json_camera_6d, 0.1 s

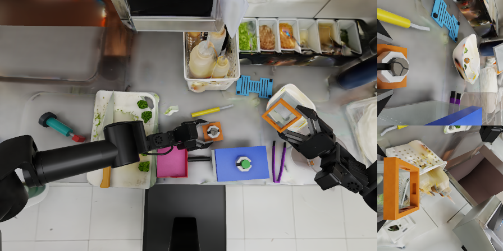R 279 -24 518, -67 -72 20, 44 -60 -67, 64. L 68 27 672, 84 -12 53, 22 97 -13, 61. Camera 707, 1 -14 -99
{"right": {"position": [0.279, -0.024, 0.518], "rotation": [-0.601, 0.354, -0.717, 0.442, -0.599, -0.667], "gripper": 0.064}, "left": {"position": [0.068, 0.027, 0.672], "rotation": [0.497, -0.230, -0.837, 0.223, 0.966, -0.133], "gripper": 0.061}}

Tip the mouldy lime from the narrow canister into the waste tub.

{"right": {"position": [0.265, -0.028, 0.515], "rotation": [-0.553, 0.340, -0.761, 0.467, -0.630, -0.621], "gripper": 0.053}, "left": {"position": [0.068, 0.027, 0.673], "rotation": [0.497, -0.232, -0.836, 0.223, 0.965, -0.135], "gripper": 0.063}}
